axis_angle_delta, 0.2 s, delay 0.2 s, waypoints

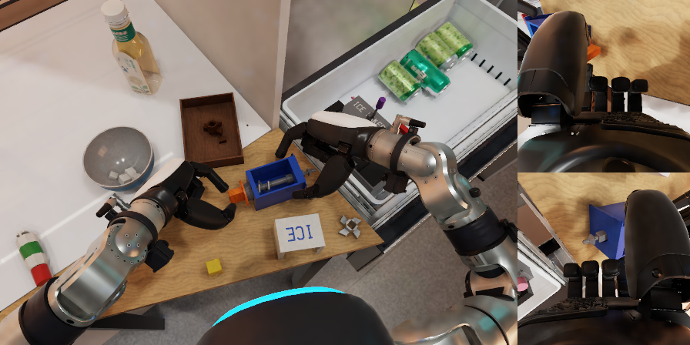R 308 -101 69, -8 93 -37, 100 8 0, 68, tips -67 57 190, -70 143 196, -56 85 122, -74 95 117, -93 101 109. L 289 20 62, 0 -81 -58, -99 -10 14, 28, tips -25 -72 195, -26 -121 201, -29 -83 134, -49 -88 131, -70 -93 128. Camera 72 19 630, 40 -10 -91, -25 -97 0

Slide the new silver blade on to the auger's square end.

right position: -0.2 -2.4 4.4; rotation: -0.87 -0.49 -0.11 13.4; gripper: 6.7; thumb: 0.0 0.1 0.0; index: 0.0 -0.1 0.0; middle: 0.0 0.0 0.0
left position: 0.0 0.1 0.0; rotation: 0.69 0.16 -0.70 0.5; gripper: 3.4; thumb: 0.0 -0.1 0.0; index: 0.0 0.1 0.0
